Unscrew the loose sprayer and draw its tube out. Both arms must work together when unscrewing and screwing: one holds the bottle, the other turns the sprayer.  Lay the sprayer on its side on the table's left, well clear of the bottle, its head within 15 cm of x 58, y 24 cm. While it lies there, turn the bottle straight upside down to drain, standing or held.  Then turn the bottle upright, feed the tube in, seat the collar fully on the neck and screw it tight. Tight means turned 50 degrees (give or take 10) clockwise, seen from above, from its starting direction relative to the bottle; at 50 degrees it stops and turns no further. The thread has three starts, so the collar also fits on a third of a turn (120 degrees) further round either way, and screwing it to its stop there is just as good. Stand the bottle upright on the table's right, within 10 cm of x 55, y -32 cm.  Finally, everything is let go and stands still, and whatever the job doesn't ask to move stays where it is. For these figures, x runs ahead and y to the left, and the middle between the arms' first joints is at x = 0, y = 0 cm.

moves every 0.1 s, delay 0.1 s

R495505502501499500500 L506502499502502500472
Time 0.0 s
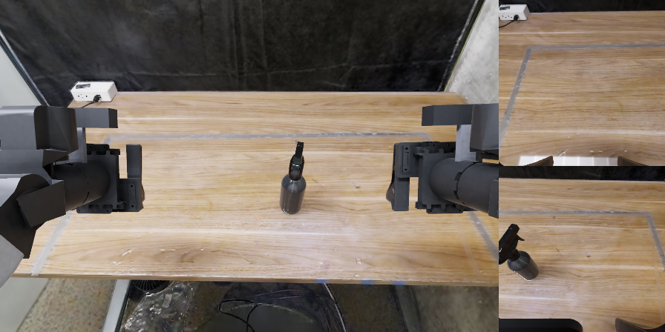C547 R568602328500565576600498501073 L443603329499565576600502500074

R491510504502497501500 L512504498503504499472
R482521509504494501500 L524508496506508498486
R475533510505491502500 L532515493508511497508
R475534510504491502500 L530518494506511497500
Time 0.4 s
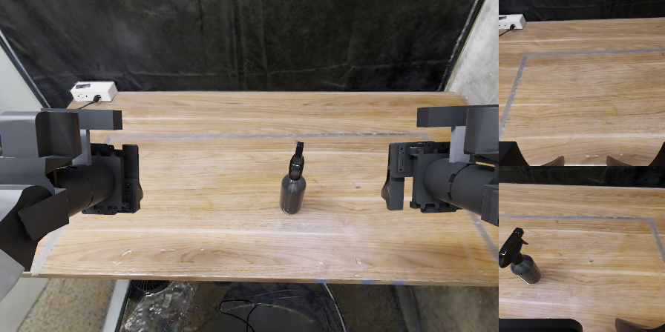C547 R566603329498562579600499504073 L447602329503560580600502495048

R473532512506491502500 L532516496507512497500
R472527517509491503500 L533513499509512497500
R470529518509490503500 L536514497510513497500
R469532517509490503500 L537515496510513496500
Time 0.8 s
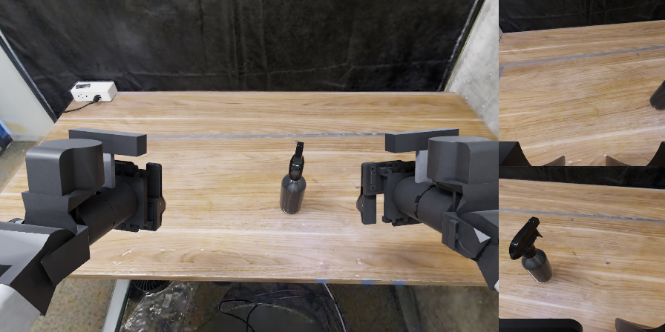C547 R558614332490558581599500513073 L457607327514553583598501482047

R468534518509489503500 L536514497511513496500
R468535517508489503500 L535513497511513496500
R468536517508489503500 L536512497511513496500
R468534518509489502500 L537511497512514496500
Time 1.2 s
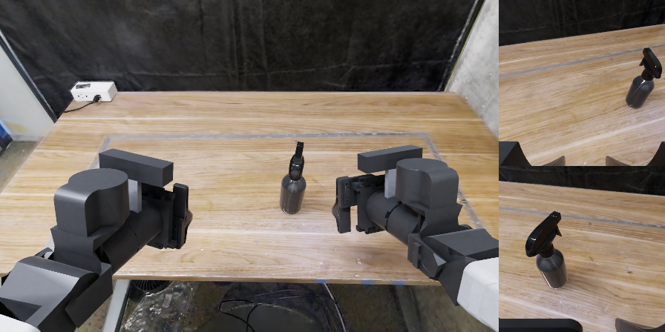C547 R549623336480551584597501523073 L469611325528544585595500469047

R469532517509489502500 L536511497512513496500
R469533516510489502500 L537512496512514497500
R469533515510489502500 L538511496513514497500
R471531514510490502500 L536510496512513497500
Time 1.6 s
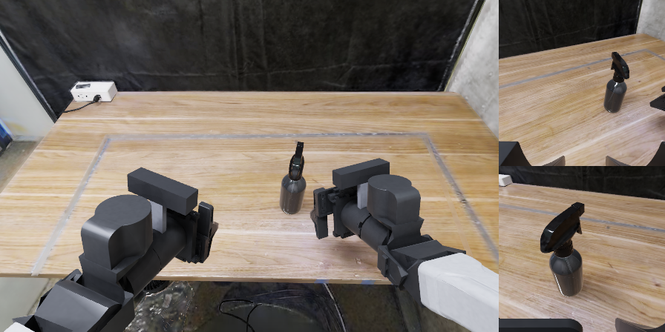C547 R539634342471544585595501532073 L481614323542533585589501455047

R474530514510491503500 L538512496513514497500
R478528514511492503500 L538515497512514497500
R483523511510494503500 L533515496511513498500
R488518506508496502500 L530512499510511498500
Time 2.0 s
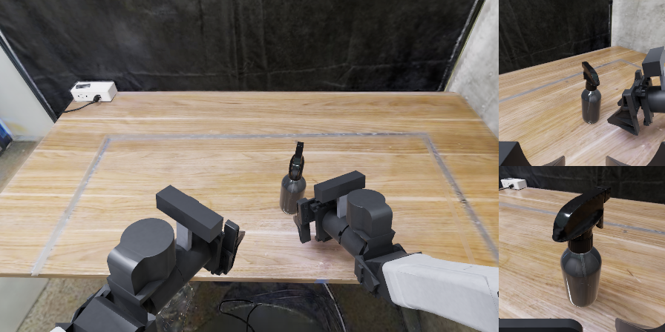C547 R532644347463537585592501539073 L493617322555522581582504443047

R491511503507497502500 L526506502510509497500
R494509502506497502500 L524506503509508497500
R496511499503498501500 L516507500506505498500
R497514495 L511507501504503499500
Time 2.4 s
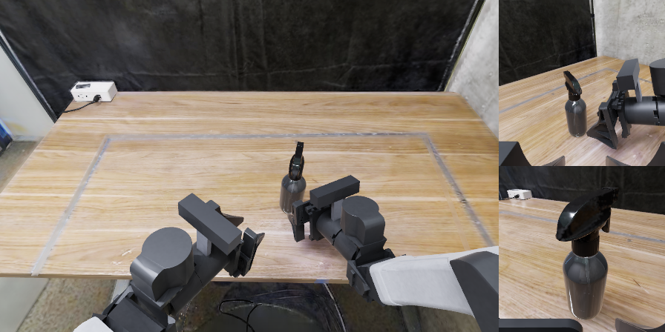C547 R530645350461528588591500541073 L502618323563513577577506436047

R498514492498498499500 L509507503502502500500
R499515491497498499500 L508510505
R499517490496498499500 L507510505500501501500
R499518490495498498500 L507506505
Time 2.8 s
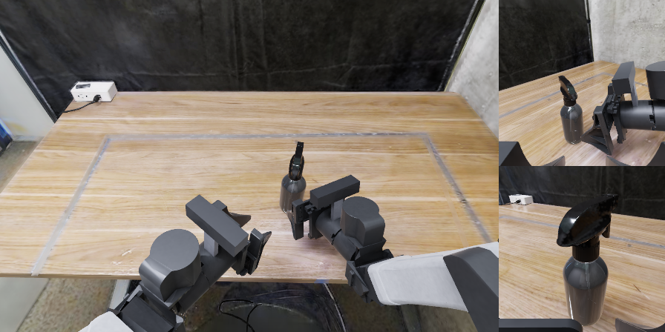C547 R529644351460525588591500541073 L505619324564510576576507435047

R500518490495498498500 L508501507502501500500
R500519490495499498500 L508500508
R500519490495499498500 L507501506
R500519490495499498500 L504502503
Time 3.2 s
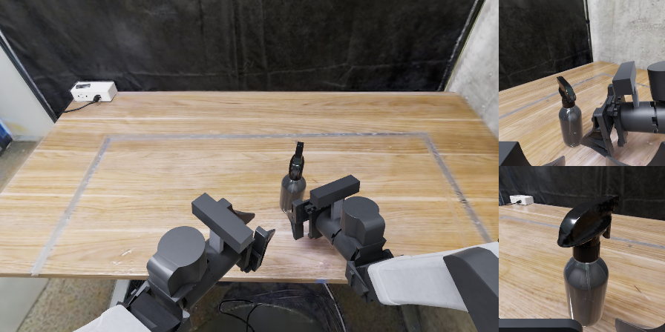C547 R529644351460525588591500541073 L506619326565509576575507435047

R500518490495499498500 L503503501
R500518490495499498500 L502504501
R500517491496499498500 L502505501
R500516492496499499500 L501505501
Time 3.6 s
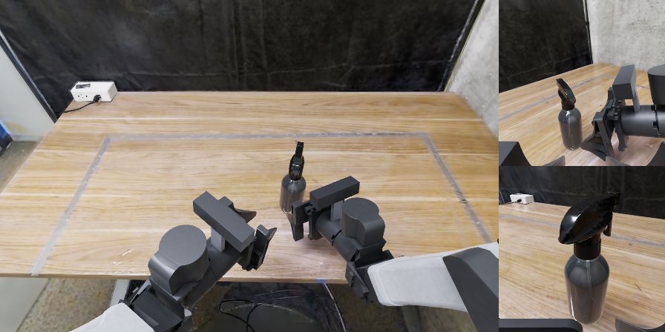C547 R529644351460526588591500541073 L507618326565508576575507435047

R500516492496499499500 L501505501
R500514493496499499500 L501505501
R500513493497499499500 L501505501
R500512493497499499500 L502506501
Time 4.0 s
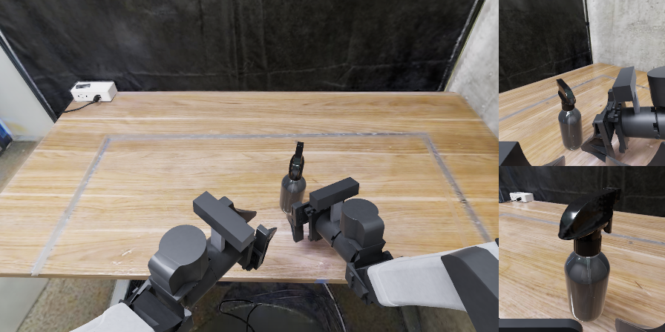C547 R529645350460527588591500541073 L507618326565508576575507435047

R500512493497499499500 L501505501
R500512493497499499500 L501505501
R500512493497499499500 L501505501
R500512493497499499500 L502505501
R499511494497499499500 L501505501
R499507497 L501505501
R499503499 L501505500
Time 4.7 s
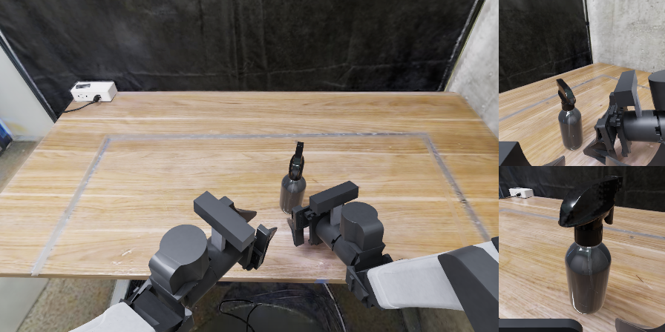C547 R530648349460529587591500541073 L507618326565508576575508435047

L501505500
L501505500
R499502503 L501505500
R498502507501499500500 L501505500
R496502516502499501500 L501504500
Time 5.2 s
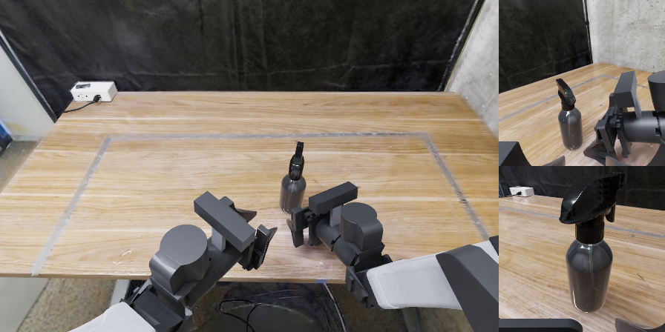C547 R529649349460530587591501542073 L507619326565508576575508435047

R494498525505500502500 L501503500
R493492532507500503500
R493488534509500503500
R495486526508500503500
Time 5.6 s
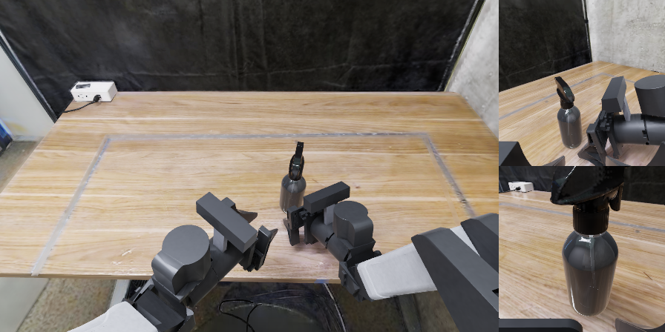C547 R528653353459530586590501543073 L507620326565509575575508434047

R495487523507501503500
R496489520506501502500
R496490520506501502500
R497491519505501502500
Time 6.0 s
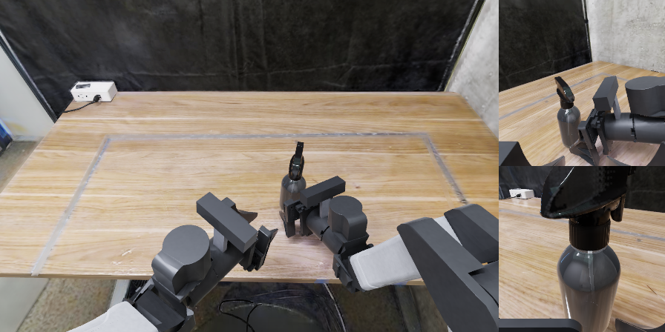C547 R526653358458526587590500543073 L507620326565509575575508434047

R497491517505501502500
R497491517505501502500
R497491515504501502500
R497491515504501502500
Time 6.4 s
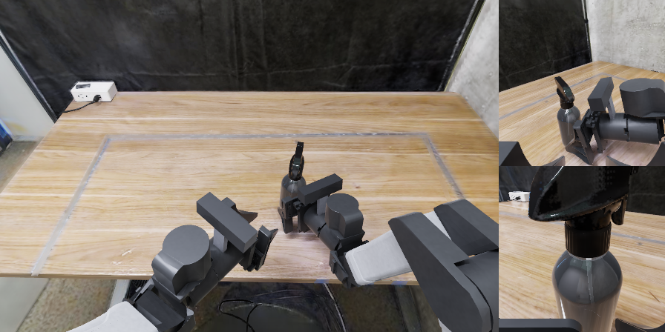C547 R525654361458524588590500543073 L507620326565509575575508434047

R497491514504501502500
R497491513504501502500
R498491510503501502500
R498491508503501502500
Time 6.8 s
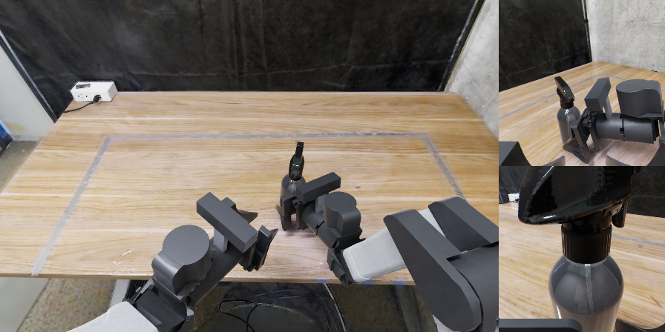C547 R524654363458523588590500543073 L507620326565509575575508434047

R499491508503501502500
R499491508503501502500
R499492508503501502500
R499492508502501502500
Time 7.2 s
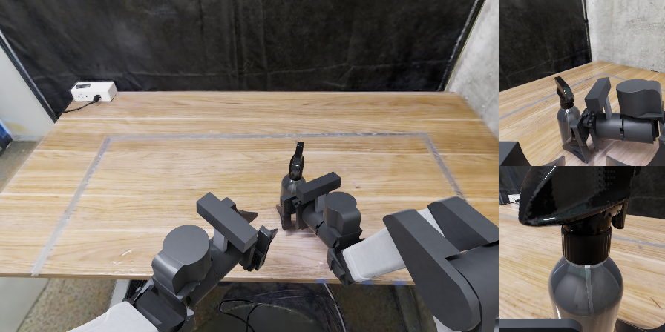C547 R524653363458522588590500543073 L507620326565509575575508434047

R499492507
R499492507
R499492507
R499492507
R499492507
R499493507
R500496504
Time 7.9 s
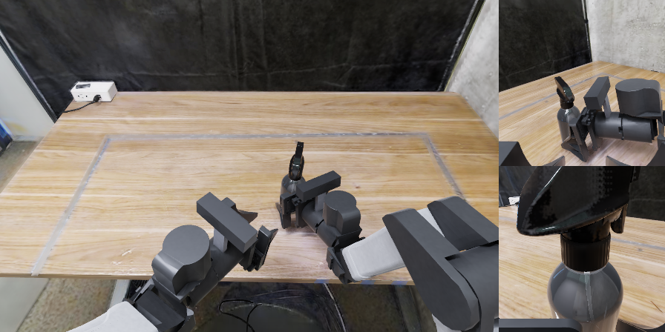C547 R524652364458520588590500543073 L507620326565509575575508434047

R501499502
hold
hold
R501500501500501500460
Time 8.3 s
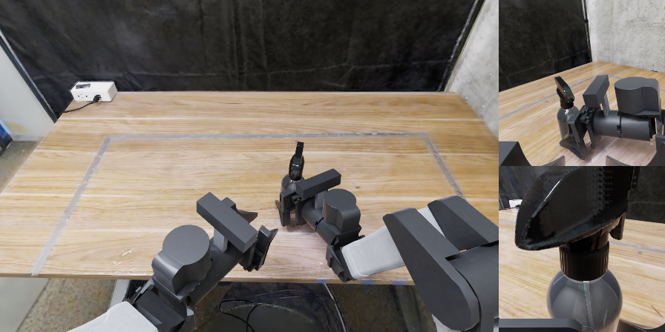C547 R524651365458520589590500543073 L507620326565509575575508434047

R501500501500501500460
R501500501500501500460
R501501500500500500460
R500500500500500500460
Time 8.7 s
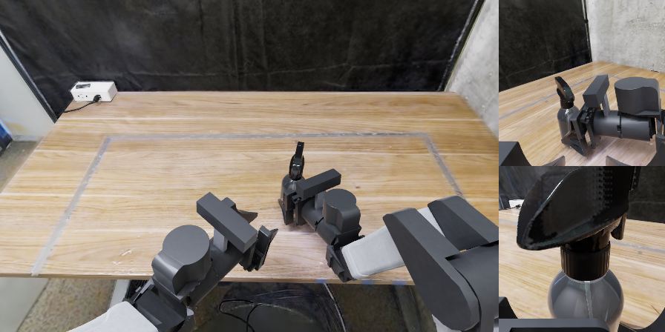C547 R524651365458520588590500543056 L507620326565509575575508434047

R500500500500500500460
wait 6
R500496500
R500492500
R500486498500497500490
R499480496500494500490
R498478492501487501490
R497477489502481502490
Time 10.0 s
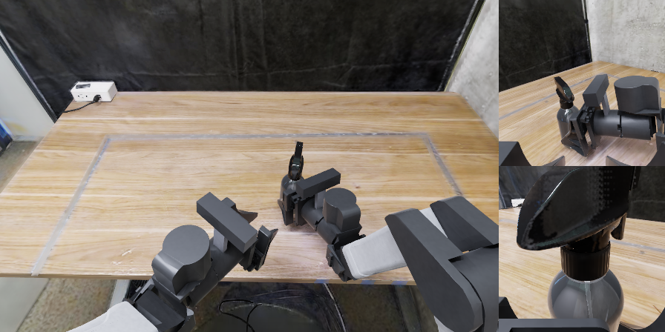C547 R523650364455520587589501546056 L507620326565509575575508434047

R497480486503476502490
R495485482502473501490
R491486479502470501490
R488485478503469502490
